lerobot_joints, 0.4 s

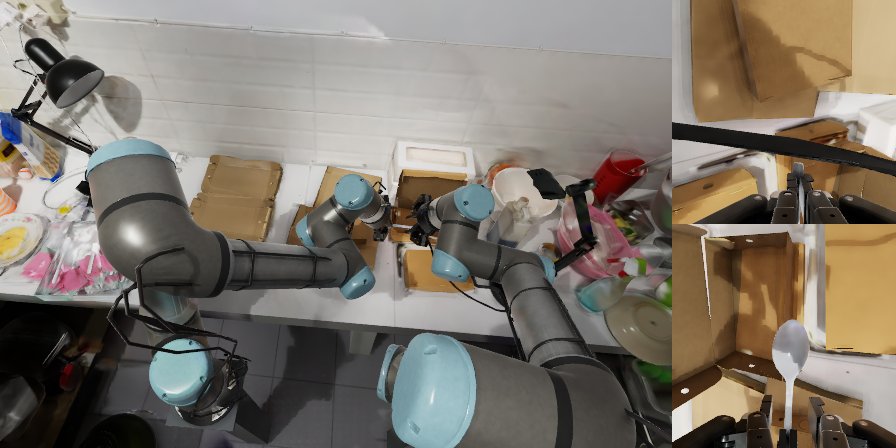R joints 77 -106 139 -144 -71 -100, 438 -183 173, 41 24 -88, -91 5 -41, 34. L joints 31 -78 120 -162 -83 40, 451 -124 152, 36 -37 -86, 91 -5 40, 6. Camera -165 -1 1015, 57 2 -82, 7 -100 2
{"right_j1.pos": 76.6, "right_j2.pos": -106.0, "right_j3.pos": 138.7, "right_j4.pos": -144.0, "right_j5.pos": -71.1, "right_j6.pos": -99.8, "right_grip.pos": 39, "left_j1.pos": 30.8, "left_j2.pos": -78.0, "left_j3.pos": 119.7, "left_j4.pos": -161.7, "left_j5.pos": -83.1, "left_j6.pos": 40.2, "left_grip.pos": 7}

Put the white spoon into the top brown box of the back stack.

{"right_j1.pos": 77.0, "right_j2.pos": -104.4, "right_j3.pos": 139.1, "right_j4.pos": -146.1, "right_j5.pos": -71.2, "right_j6.pos": -99.3, "right_grip.pos": 39, "left_j1.pos": 30.7, "left_j2.pos": -77.9, "left_j3.pos": 119.6, "left_j4.pos": -161.8, "left_j5.pos": -83.2, "left_j6.pos": 40.1, "left_grip.pos": 0}
